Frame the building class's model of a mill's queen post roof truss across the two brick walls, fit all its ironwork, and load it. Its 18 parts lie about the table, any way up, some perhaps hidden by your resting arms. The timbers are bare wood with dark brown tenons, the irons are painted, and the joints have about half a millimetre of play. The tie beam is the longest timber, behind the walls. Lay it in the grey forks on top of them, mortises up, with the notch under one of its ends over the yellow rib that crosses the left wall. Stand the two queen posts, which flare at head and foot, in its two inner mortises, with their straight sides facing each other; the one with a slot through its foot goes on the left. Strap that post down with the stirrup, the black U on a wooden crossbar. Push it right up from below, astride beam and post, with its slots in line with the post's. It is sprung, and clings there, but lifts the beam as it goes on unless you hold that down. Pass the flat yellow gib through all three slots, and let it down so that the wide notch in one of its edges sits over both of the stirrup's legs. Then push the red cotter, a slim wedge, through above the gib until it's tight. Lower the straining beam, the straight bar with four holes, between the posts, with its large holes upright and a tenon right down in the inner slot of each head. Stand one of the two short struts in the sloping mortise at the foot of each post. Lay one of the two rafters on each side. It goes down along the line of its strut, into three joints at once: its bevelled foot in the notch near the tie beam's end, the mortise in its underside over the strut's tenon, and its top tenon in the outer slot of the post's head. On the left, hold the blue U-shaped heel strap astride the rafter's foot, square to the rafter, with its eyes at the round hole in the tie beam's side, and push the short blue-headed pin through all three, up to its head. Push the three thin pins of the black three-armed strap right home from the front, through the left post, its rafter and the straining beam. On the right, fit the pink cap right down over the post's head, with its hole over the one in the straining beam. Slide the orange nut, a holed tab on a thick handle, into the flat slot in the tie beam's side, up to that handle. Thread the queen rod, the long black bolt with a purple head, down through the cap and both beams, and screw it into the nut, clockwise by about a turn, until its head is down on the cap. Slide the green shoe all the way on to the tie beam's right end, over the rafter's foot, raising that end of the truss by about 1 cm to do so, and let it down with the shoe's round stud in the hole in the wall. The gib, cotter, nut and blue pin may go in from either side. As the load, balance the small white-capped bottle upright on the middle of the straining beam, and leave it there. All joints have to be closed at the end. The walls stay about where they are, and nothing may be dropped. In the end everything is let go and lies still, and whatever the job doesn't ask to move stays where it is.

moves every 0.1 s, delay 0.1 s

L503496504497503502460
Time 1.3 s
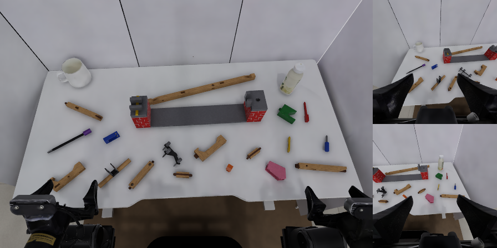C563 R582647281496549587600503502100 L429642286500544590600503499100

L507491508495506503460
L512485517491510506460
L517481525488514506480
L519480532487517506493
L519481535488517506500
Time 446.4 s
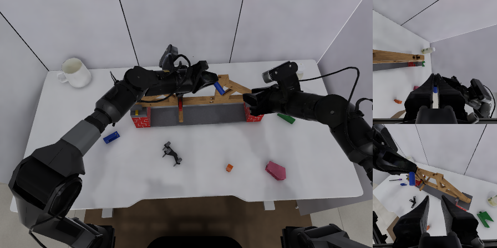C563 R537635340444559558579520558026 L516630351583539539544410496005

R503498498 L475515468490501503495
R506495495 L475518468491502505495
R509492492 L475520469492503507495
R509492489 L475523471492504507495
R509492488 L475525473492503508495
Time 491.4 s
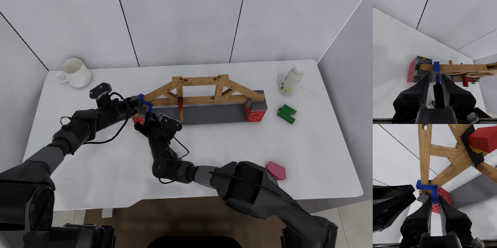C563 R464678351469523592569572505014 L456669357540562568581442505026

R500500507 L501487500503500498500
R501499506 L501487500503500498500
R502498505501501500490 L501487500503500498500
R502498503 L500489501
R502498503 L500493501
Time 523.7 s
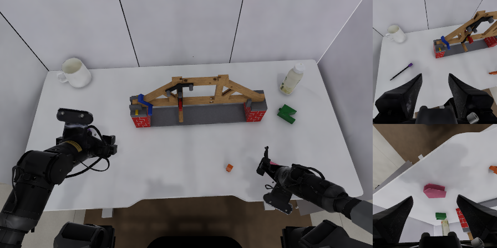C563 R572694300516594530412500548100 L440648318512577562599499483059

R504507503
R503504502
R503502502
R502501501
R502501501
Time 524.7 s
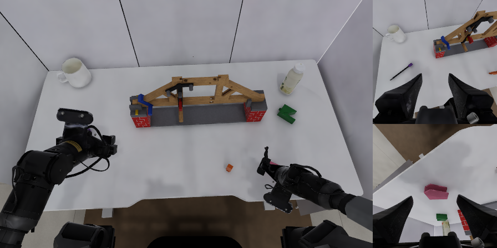C563 R573696301518594530412502548100 L440648318512577562599499483059

hold
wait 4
R499508503500500501487
R499514506500499501487
R499515508500499501493
R500513507
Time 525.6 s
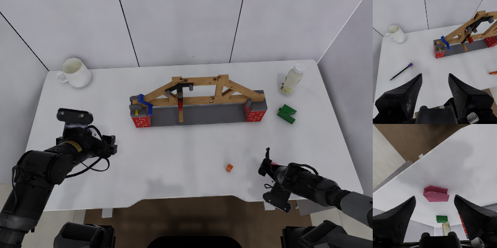C563 R574699301517594529412502548087 L440648318512577562599499483059

R500512506
R501509504
R501507503
R501507503
R501508503
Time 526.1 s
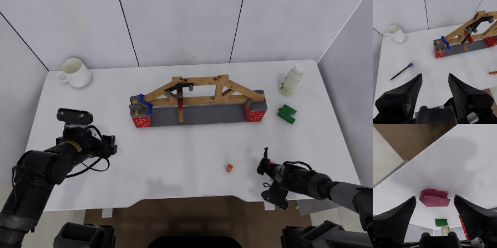C563 R574703304517594529412501547086 L440648318512577562599499483059

R501506503
R500505502
R500504502
R500503501
hold
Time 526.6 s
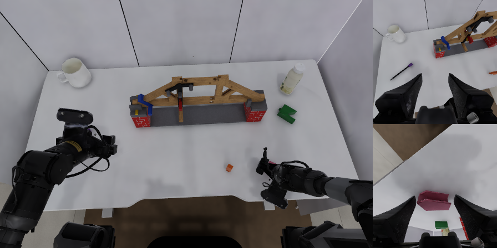C563 R574706304516594529412501547086 L440648318512577562599499483059

hold
hold
hold
R501500500501500500460
R500500500501500500460
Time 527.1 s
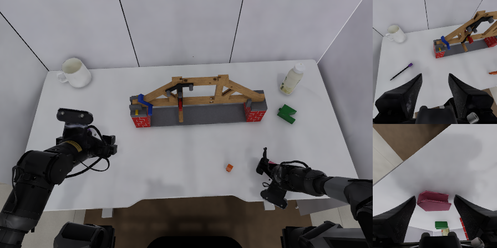C563 R574706305516594530412500547079 L440648318512577562599499483059

R500500500500500500460
R500500500500500500460
R500500500500500500460
R500500500500500500460
hold
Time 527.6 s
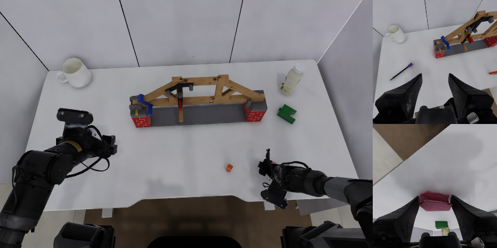C563 R574706305516594530412500547069 L440648318512577562599499483059

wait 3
R499494500 L510496502500504496493
R499488500 L521492504500507493493
R496475507503497499490 L532487505500511490500
R493464515507494498490 L539484507500512488500
R491463517508493497490 L538486506499512489500
R487464518509490497490 L540487504498513488500
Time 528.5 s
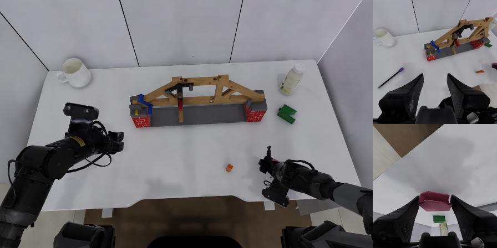C563 R573699307516593534410499544069 L450644319526575561596489473053

R483464518510488497490 L543487504497515487500
R484468516509489497490 L538489502497513489500
R482467516510488497490 L540489502496514488500
R480465516511487497490 L543490502495515488500
R483468515510489498490 L538489501497514489500
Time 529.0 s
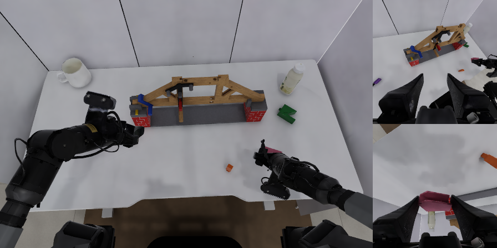C563 R567688313513588546405498530069 L465641322547572551587473458053

R482466515511488498490 L539489500496514488500
R479463515513487498490 L542489500495515487500
R482467513512489498490 L537491499496513489500
R481464512512489498490 L538491499496513488500
R479461511513488498490 L541490500495514487500
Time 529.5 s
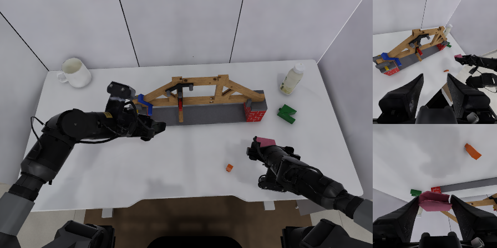C563 R559677318506581559401497514069 L481638323566566538573458447053

R481464510512490498490 L536491500496513488500
R480462509513490499490 L537491500496513487500
R479459508514489499490 L540490500495514486500
R481462507513491500490 L536490500496512487500
R480460506514491500490 L537490501496512486500
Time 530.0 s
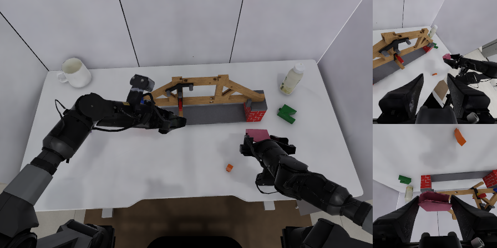C563 R550664321497571570400497499069 L495636325580556523557444440053

R479457504515490501490 L540489501496512485500
R481459503514491501490 L537489501497511486500
R483461502513492502490 L538489502497511485500
R484462501512493502490 L541488503498511483500
R486465501511494503490 L540488503498510484500
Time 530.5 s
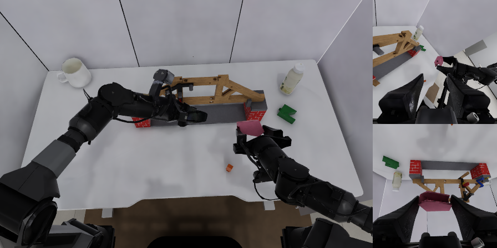C563 R542652322487560579401498485069 L510634327590542510538432438053

R489469501510496503490 L537490502498508486500
R492474501508497502490 L532491501499506488500
R494477501507498502490 L527492500499505490500
R496479501506498502490 L522493499500504491500
R497481501505499502490 L517493500500503493500
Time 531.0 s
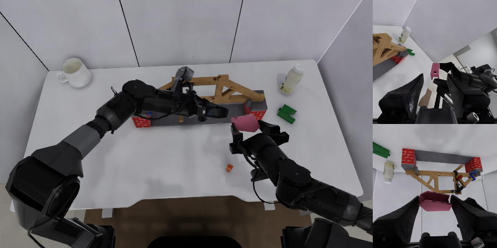C563 R538646322481553582402499478069 L523633329596528502523425438053

R498484501504500502490 L515493499500502494500
R499486501504500501490 L513494499501502496500
R500488501504500501490 L512495499501502496500
R501488501504500501490 L511495500501501497500
R501488501503500502490 L511495500501501497500
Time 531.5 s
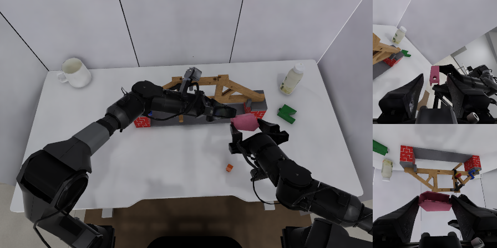C563 R537644322480552583403499477069 L528634329597524499519424438053

R501489501503500501490 L511495500501501497500
R500491501 L508495500501500497500
R500494501 L505495499
R500497500 L503494499
L502495499
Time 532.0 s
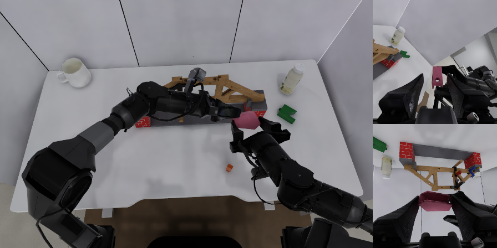C563 R537641322480549584403498477069 L531634329597523500518424438053

L502495499
L502495499
L502496498
L501497499
L500498499
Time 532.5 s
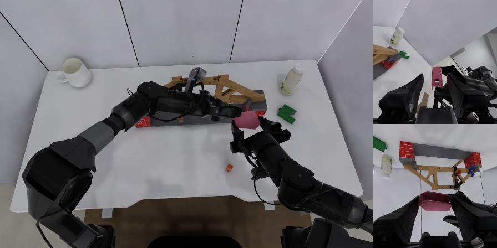C563 R537641322479549585403499477069 L531633329598522500517424438053

hold
hold
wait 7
L508500499500501500487
L514501499500502500487
L516503499500501501494
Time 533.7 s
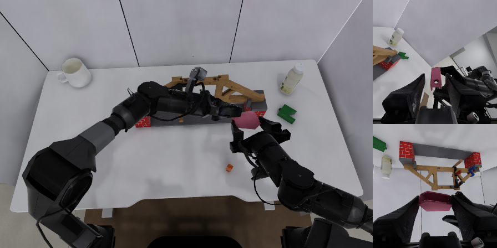C563 R537641322479549585403498477069 L532632329598521499516424437043

L515506500
L513507502
L509507504
L508506504
L508506504
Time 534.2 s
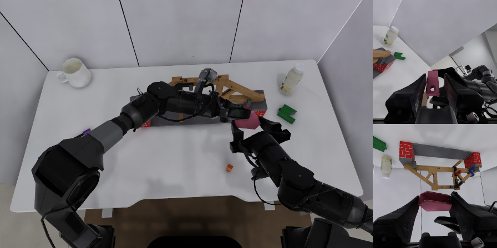C563 R537641322479549585403498477069 L537633327598521497514424436040

L509506504
L509506504
L508506504
L506505504
L504505505
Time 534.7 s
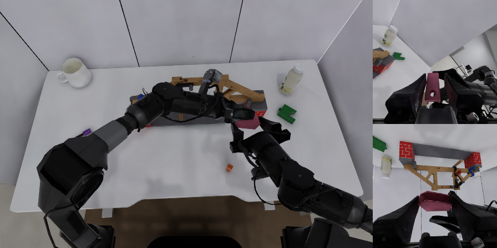C563 R537641322479549585403498477069 L540633327598521497515425436040

L502504505
L502504505
L501504504
L501504504
L501503503
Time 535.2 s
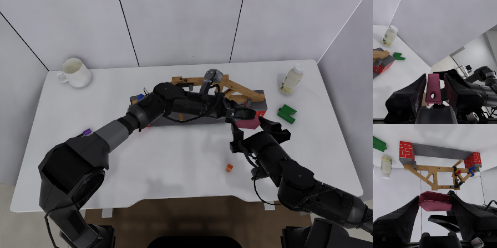C563 R537641322479549585403498477069 L541634328598522497515424436040

L501502502
hold
hold
hold
L500500500500500499460
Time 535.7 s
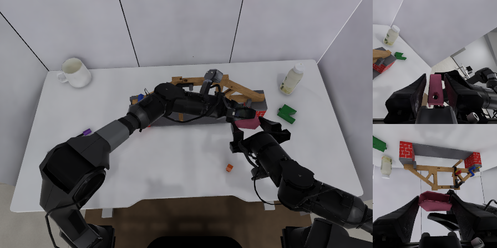C563 R537641322479549585403498477069 L541635328597522499517424437040

L500500500500500500460
L500500500500501500474
L500500500500501500475
L500500500500500500475
hold
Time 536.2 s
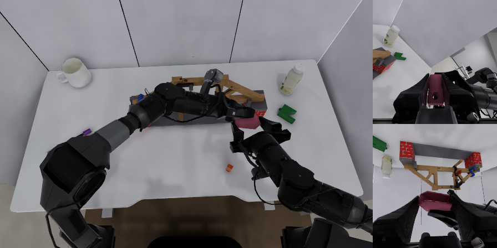C563 R537641322480549585403499477069 L541634329598522499516424437026

hold
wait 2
R498500500499500500514
R497501499499500500514
R497500499499500500511
R499502499
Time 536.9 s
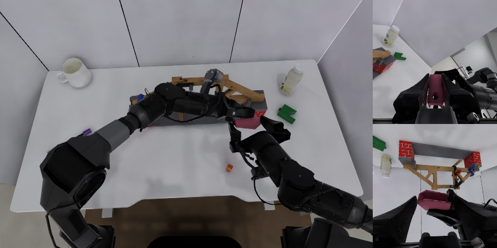C563 R537641322479549585403498477082 L541634329598522499516424437026

R502499494
R504496487
R506493483
R507492482
R512492481496506504500
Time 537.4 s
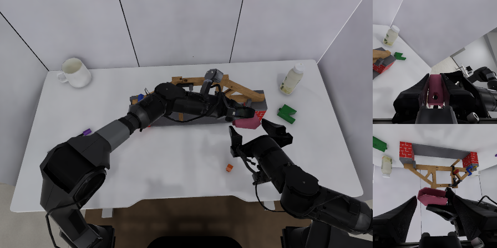C563 R537638318479549585403498477082 L541634329598522499516424437026

R518492481493511509500
R521497487490515513478
R521501492489517515478
R518504496489517515490
R518505497489518515500
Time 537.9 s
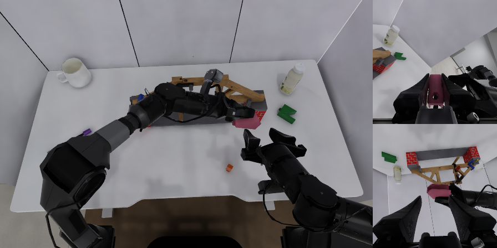C563 R543635312484553583402483492061 L541635329598522499516424437026

R518506499489518516500
R517506499489518516500
R516506499490518516500
R515506499490518516500
R515506499491518517500
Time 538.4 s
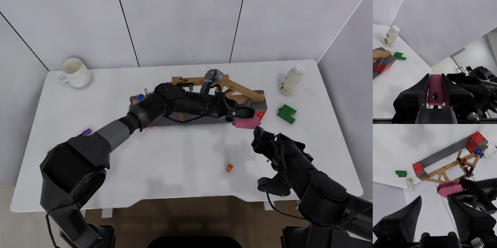C563 R549637312491560579409463518061 L541635329598522499516424437026

R514506499491518517500
R513506499491518517500
R512505499491519517500
R512505498492519517500
R512505498492519517500
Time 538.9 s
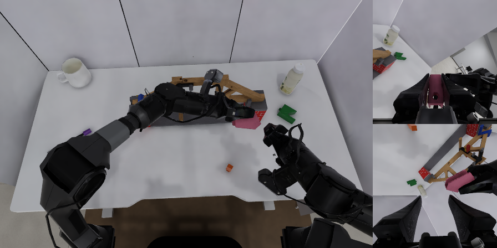C563 R554638311496567574427447543061 L541635329598522499516424437026

R511505499492518517500
R510504499493518518500
R509504498493518518500 L500497506504501500490
R507503499494518518500 L500494513509502500490
R507503499494518518500 L499489523516504500490
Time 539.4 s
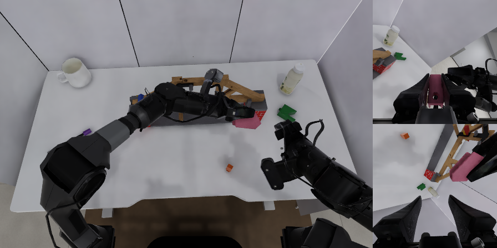C563 R558640311498572570454438563061 L541634329598522499516425436026

R506502499494518518500 L498487529520505500490
R506502499495518519500 L496488532523505501490
R505502499495518519500 L495490532524506502490
R505502499495518519500 L493493532524506503490
R504502500496518519500 L491495532524505504490
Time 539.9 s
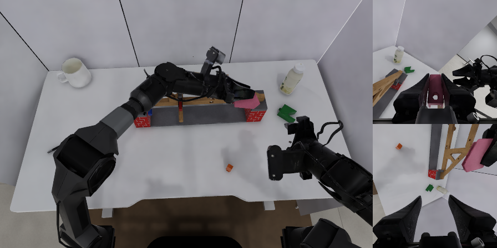C563 R562641311499576565487435575061 L541628341598522500513445417026

R503502500496518519500 L488498532523504504490
R502501500496518519500 L487499532523504505490
R502502500497518519500 L485502531523504506490
R502502501497518519500 L484504531523503507490
R502502501497518519500 L483507529521503507490
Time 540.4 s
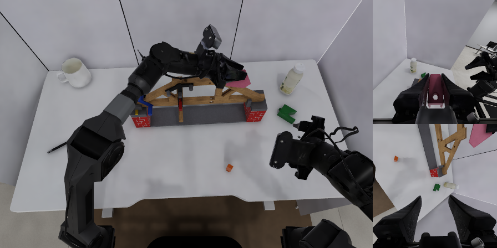C563 R564641310498579562521440577061 L537626355596526504511475404026

R503503501497518518500 L484510526520503506490
R502502501497519519500 L487514520515502505490
R502502501498519519500 L490518515511502504490
R502503502498519519500 L493513509506501503490
R502504502498518519500 L496508504504501502490
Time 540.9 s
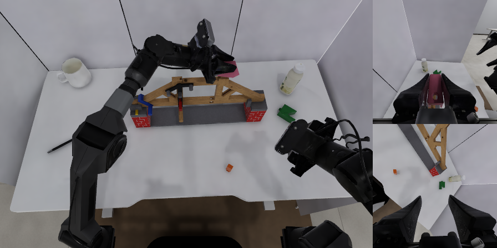C563 R566642311496580560554451569061 L532630363595531508509498400026

R502505502498518518500 L497505502
R502505501498518518500 L498504501
R503505502498519518500 L498503501
R503505502498519518500 L498503501
R503506503499519519500 L498503501
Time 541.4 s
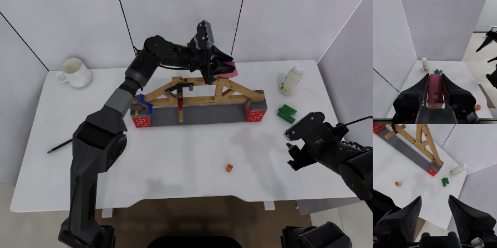C563 R569643312494579560579467552061 L532631364595531508509500400026

R503506503499518519500 L499502501
R503506503499518518500
R503506503500518518500
R503506503500518517500
R503506503500516516500
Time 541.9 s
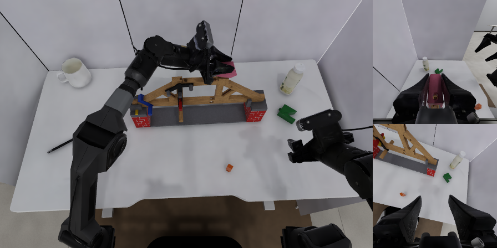C563 R571644313492579561594485531061 L532632364594532509509500400026

R502505503500513513500
R501504503500510510500
R500503502501506507500
R499502502501504505500
R499501501501502503500
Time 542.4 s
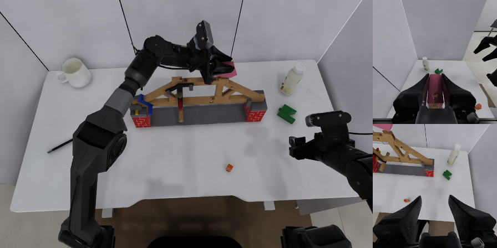C563 R572646313491577563599499514061 L532632364594532509509500400026

R499501501
R498501501
R498501501
R499501501
hold
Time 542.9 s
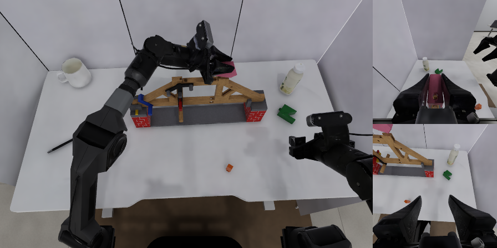C563 R572646314491577564599501513061 L532632364594532509509500400026

hold
hold
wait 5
L499501500499501499490
L498502499499503499490
L497503500499504499490
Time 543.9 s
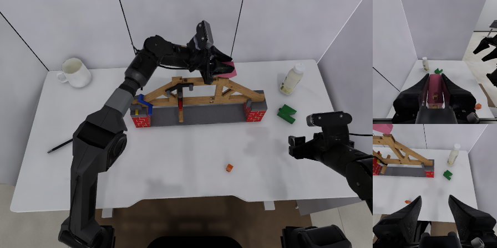C563 R572646314491576564599502513061 L531632364594532508508500400026

L497502500499505498490
L499500500499503498490
hold
L501497499
L501497499
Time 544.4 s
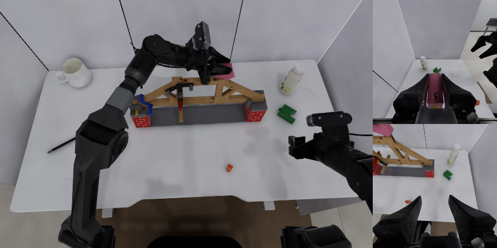C563 R572646314491576564599502513061 L531634364595532504504499400026

L501497499
L500498500
hold
hold
hold
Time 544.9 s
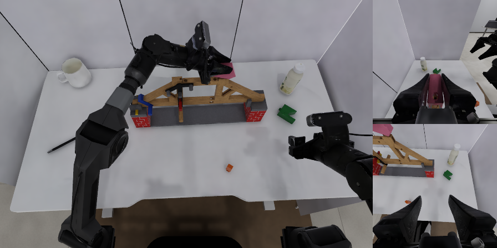C563 R572646314491576564599502513061 L531633364595531503504499400026

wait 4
L501501500
L502501499
L502502500
L502502500
L501504500
L501505500
L501506500
L501506500
L501505500
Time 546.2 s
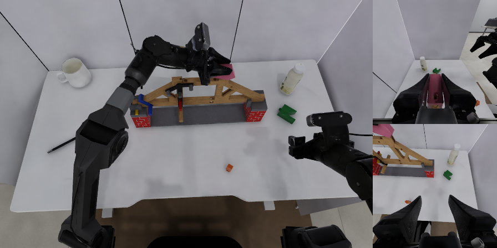C563 R572646314491576564599502513061 L531635364595531503503499400026

L501505500
L500507500
L500509501
L500507501
L500507502
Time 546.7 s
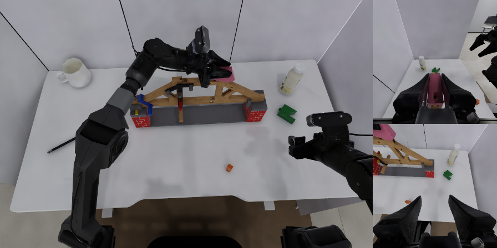C563 R572646314491576564599502513061 L531637363595530501502499400026

L500509502
L500508502
L500509502
L500509502
L500509502
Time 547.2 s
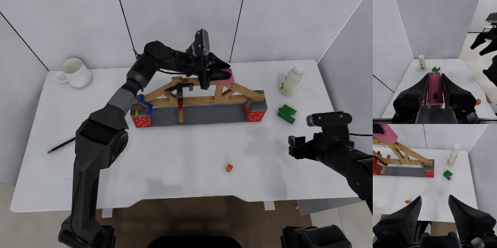C563 R572646314491576564599502513061 L531639364595530501502499400026

L500510501
L500512501
L500512501
L500511501
L500511501
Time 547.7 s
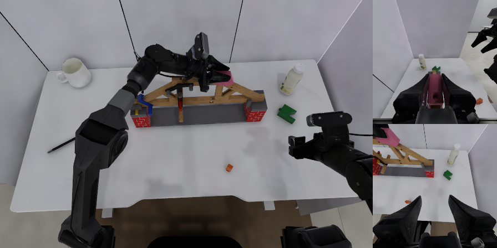C563 R572646314491576564599502513061 L531642364595530502502499400026

L500510501
L500511501
L500512501
L500512501498498502490
L500510501498498502490
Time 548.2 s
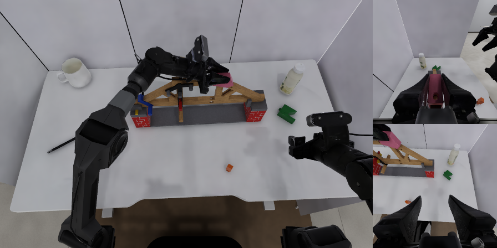C563 R572646314491576564599502513061 L531644364595530502502500400026

L500508501
L499508501
L499508501
L500508501
L500508501
L499507500
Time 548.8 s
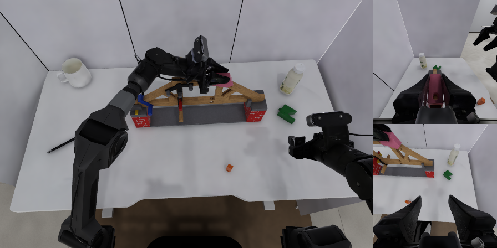C563 R572646314491576564599502513061 L531645364595530503503499400026

L499507500
L500500500500500500490
hold
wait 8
L500499500500500500514
L501498499501500500513
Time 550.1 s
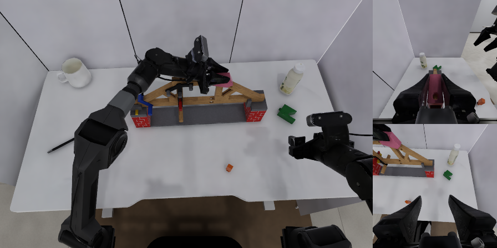C563 R572646314491576564599502513061 L531645364595530504504499400027

L501498499501500500510
L501495499
L497491500
L494489500
L493489499
L495489499
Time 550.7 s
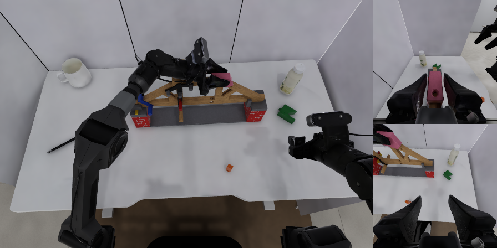C563 R572646314491576564599502513061 L530647364595531503504497400038

L496487499
L497487499
L498487498
L498487498
L499487499502500498500
L499489499
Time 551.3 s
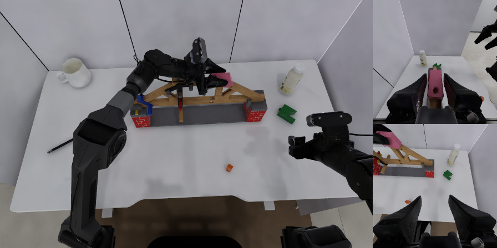C563 R572646314491576564599502513061 L529646364595532504505498400038

L500493499
L500495499
L500497499
hold
hold
